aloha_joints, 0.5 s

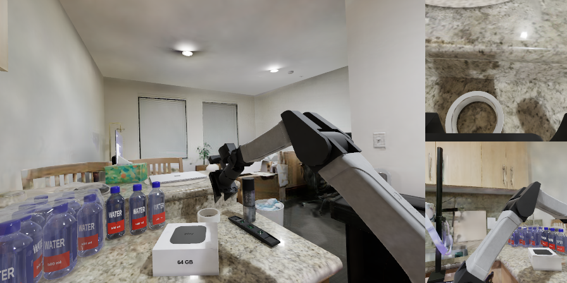R joints -17 130 110 -18 0 0, 578 -179 91, 75 -23 -63, -29 -96 0, 44. Camera 108 322 323, 71 -70 2, -70 -71 -3
[-0.303, 2.275, 1.912, -0.311, -0.008, 0.000, 0.59]

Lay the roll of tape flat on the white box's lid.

[-0.304, 2.290, 1.919, -0.333, 0.010, 0.005, 0.60]
